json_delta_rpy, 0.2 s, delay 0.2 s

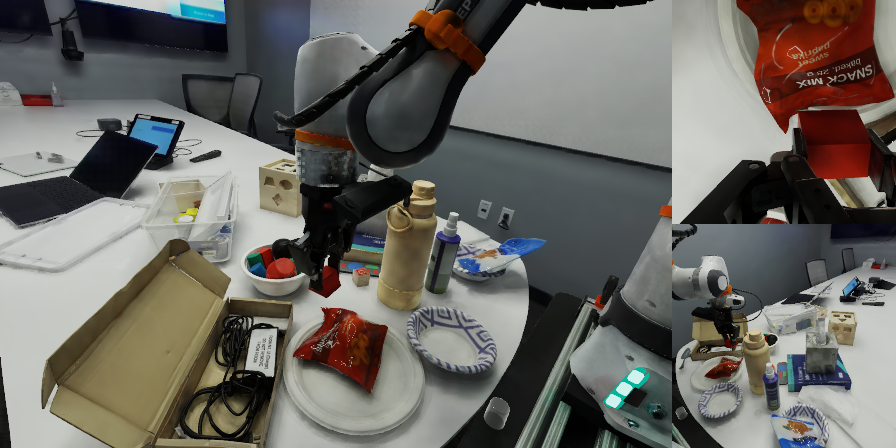R 393 235 129, -5 -2 -100, -13 99 -2, 40. Camera 81 547 444, 62 -65 -44, -69 -72 8

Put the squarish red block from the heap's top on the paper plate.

{"arm": {"position": {"x": 0.1, "y": -0.2, "z": 0.4}, "grip": 0.00}}
